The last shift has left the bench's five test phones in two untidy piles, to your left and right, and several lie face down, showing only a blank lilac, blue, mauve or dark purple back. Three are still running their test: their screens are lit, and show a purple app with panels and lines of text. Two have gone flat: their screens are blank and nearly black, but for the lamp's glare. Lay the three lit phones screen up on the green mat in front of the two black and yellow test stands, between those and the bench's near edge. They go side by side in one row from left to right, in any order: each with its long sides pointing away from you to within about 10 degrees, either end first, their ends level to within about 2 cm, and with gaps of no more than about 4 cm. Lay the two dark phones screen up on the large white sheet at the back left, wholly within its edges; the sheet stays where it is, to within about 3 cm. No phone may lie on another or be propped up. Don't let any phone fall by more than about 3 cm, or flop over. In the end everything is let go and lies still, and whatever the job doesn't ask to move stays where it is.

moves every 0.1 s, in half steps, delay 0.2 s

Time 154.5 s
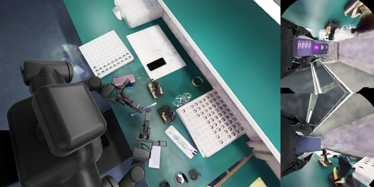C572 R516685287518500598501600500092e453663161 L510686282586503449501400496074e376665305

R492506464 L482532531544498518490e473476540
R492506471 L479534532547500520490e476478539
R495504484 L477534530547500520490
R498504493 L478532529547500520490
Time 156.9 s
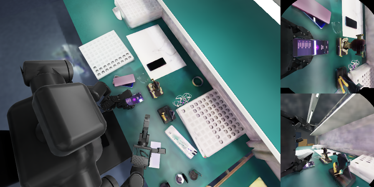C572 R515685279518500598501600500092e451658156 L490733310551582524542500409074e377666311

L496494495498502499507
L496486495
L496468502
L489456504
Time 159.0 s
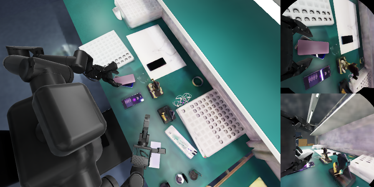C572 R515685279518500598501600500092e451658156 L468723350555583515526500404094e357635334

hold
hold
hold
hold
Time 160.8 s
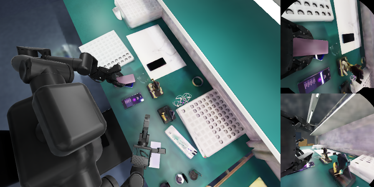C572 R515685279518500598501600500092e451658156 L473730351556582514525499403076e362640337

L500488500500500500486
L500478500500500500486
L503472502
L502472504
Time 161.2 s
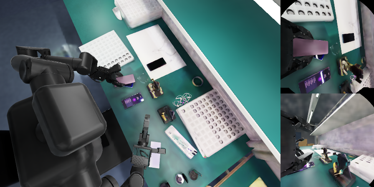C572 R515685279518500598501600500092e451658156 L472729350555582513525499403075e362640337

L502482504
L502492504
hold
hold
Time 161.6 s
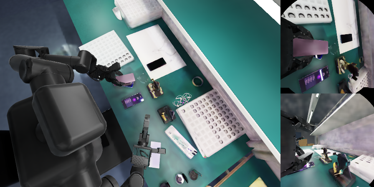C572 R515685279518500598501600500092e451658156 L472725351556582513525499403075e361639337

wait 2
L506486492492498497490
L510474483485498494490
L521458468473498490490
L525448456465496486490
L535442446459494484490
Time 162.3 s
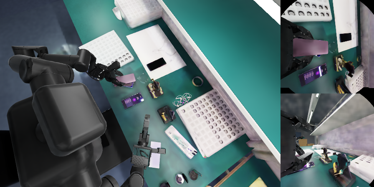C572 R515685279518500598501600500092e451658156 L474721347558581507525490404075e361639336

L539444437455494484490
L546452432456496482490
L547460430456494482490e514540471
L549462422453494482490e516546465
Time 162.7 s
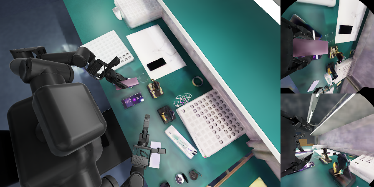C572 R515685279518500598501600500092e451658156 L482709332568571482525454415075e361642333

L548462419452494481490
L548462419452496481490
L548462419452496481490
L548460419452496481490
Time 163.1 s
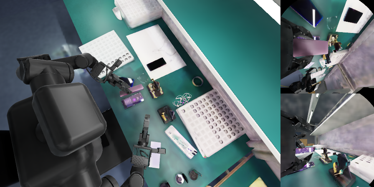C572 R515685279518500598501600500092e451658156 L490702318575555465521428433075e364649327

L547460418450494483490
L549460417450494483490
L548460416450496483490
R500500510 L545462424455496484490
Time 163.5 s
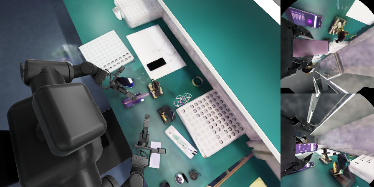C572 R515685279518500598501600500092e451658156 L500694301582531452513408463075e368657320

R501500518 L541464428458496483490e533534442
R503498532 L531472446467498488490
R506500539 L523482460476498492490
R506498542 L513488480488498496490
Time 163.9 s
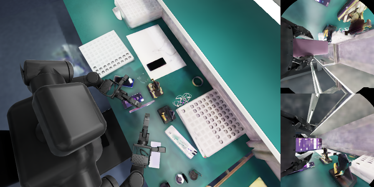C572 R514685281517501598501600499092e452659157 L508687287586506449503400493075e374663310

R508498539 L504494491e499498514
R507498528 Le496496525
R504498518 L499496494
R503500510500500500494 L502494497
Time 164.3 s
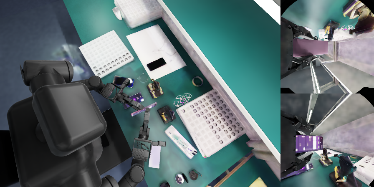C572 R515685288517501598501600499092e453663162 L510686283587501450501400500075e375665308

R504500505500500500494 L501494498
R503500502500500500486
R500500503502500501489 Le498498516
R499500502502500501477 Le498496516
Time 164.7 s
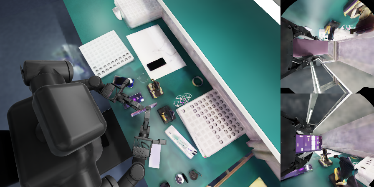C572 R516685290517501598501600499086e454664163 L510685283587500450500400500075e375664309

R499498502500500500482
R499498502500500500488
R499498502500500500488
R500500500500500500488
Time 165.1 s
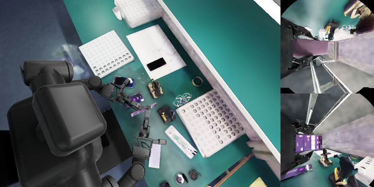C572 R516685290517501598501600499074e454664163 L510685283587500450500400501075e375664310

hold
hold
hold
hold
L500500500500500500520
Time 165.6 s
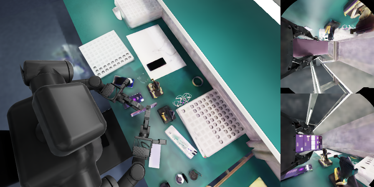C572 R516685290517501598501600499074e454664163 L510685283587500450500400501075e375664311

L500500500500500500520
L495500504500500500516
L492504507500500500507
R500506497492500497490 L478506516502500501500
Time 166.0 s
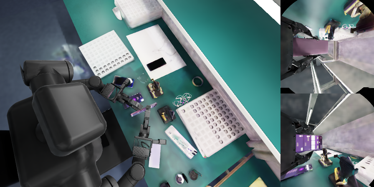C572 R516686290517501598501600499074e454664163 L510685283586499450499400501089e374664311

R502512494485500494490 L465508524503502502500
R504520488474500485490 L454518538513504502500
R506528482464502481490 L448526549522506504500
R504532478458502479490 L450536560535508506500
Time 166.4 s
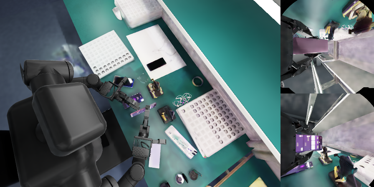C572 R516688290517509598504599490074e454664162 L505685286586500449499400499093e371661314

R504534475454500478490 L454542565544512508500
R505534476454500478490 L457546570548514509500
R503532480455500476490 L458548573550514507500
R500532483455498476490 L458546573550514507500
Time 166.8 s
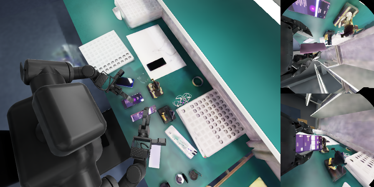C572 R517697285521537590518589459074e454662160 L496692298582517445502404473093e366653324

R499530484455498476490 L457546570551514508500
R501530486455498476490 L457546570551516508500
R500530487454498478490 L457544570550516507500
R502530487455498476490 L459544574550514507500e488468516
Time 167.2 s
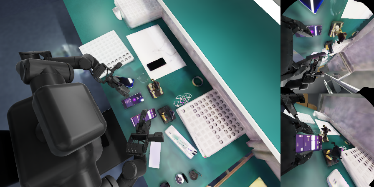C572 R517706279530563572531565431074e456664161 L488701312574541447501420440093e364645334

R503528490455498476490 L458544573550514507500e487470510
R500532487456498479490e509530554 L459544572550514507500
R501534488457498478490 L457544570550514507500
R502544484464500481490 L456544569547514508500
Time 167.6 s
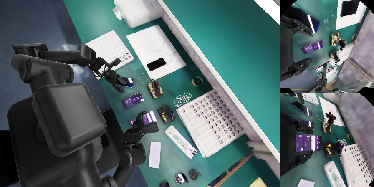C572 R518714274541578546540530413074e460668169 L479710327567562458496447416093e362638339

R499552482471498486490 L456544569548514509500
R498558479480500493490 L459540564547514508500
R500558483488500496490 L463536557541512506500
R501546488 L469530544531508506500e494488498
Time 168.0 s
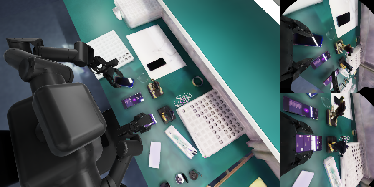C572 R518724270551582527542503409074e460672175 L471719341560577476488479403093e360631342

R500536493 L476524532521506506500
R502522497 L488514516510502503500
R502512497 L492506507
R501504498500500500508e513498492 L495502504
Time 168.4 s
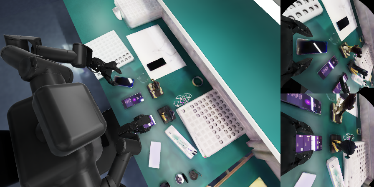C572 R518732268552582524542499409074e461672175 L467724349556582488482498402093e359628342

R502502497e513498492 L496502505
R502502497 L499502504
R502502497 L499502504
R502502497 L499502504
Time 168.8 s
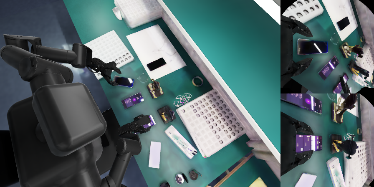C572 R518733268552582524543500410074e462671174 L466724349556582489482499402093e359628343

R502502497500500500514
R502502497500500500512
R501502498500502500509
hold
